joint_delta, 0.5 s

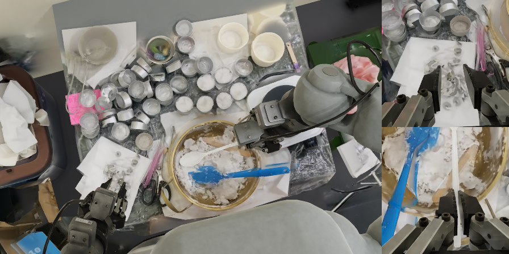R joints -45 31 -26 119 -3 -37 -53, 245 -110 66, -2 36 -93, 100 8 0, 8. L joints 120 -67 -30 -128 -1 24 15, 215 165 68, 57 -30 -77, -47 -88 0, 25. Camera 113 32 1289, 15 -3 -99, -22 -98 0

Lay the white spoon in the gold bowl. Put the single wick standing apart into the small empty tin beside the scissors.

R497506496487497508502511 L508501496501499495501501
